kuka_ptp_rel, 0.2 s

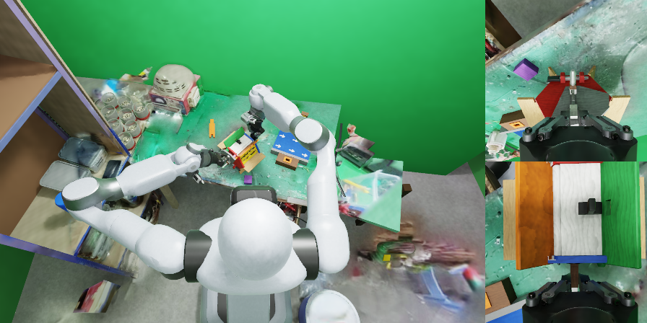R joints 35 87 -98 42 34 16 -74, 619 -51 96, -7 7 -99, 71 70 0, 12. L joints -19 -29 68 -116 91 -36 12, 492 78 146, 45 -46 -77, 71 70 -1, 11. Camera -128 30 1247, 48 -2 -88, -2 -100 1

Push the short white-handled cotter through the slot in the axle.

R: GRIP(0.0)
L: PTP_REL {A1 -1.64, A2 -0.40, A3 2.78, A4 0.38, A5 -0.23, A6 1.71, A7 -0.07}
L: GRIP(0.0)
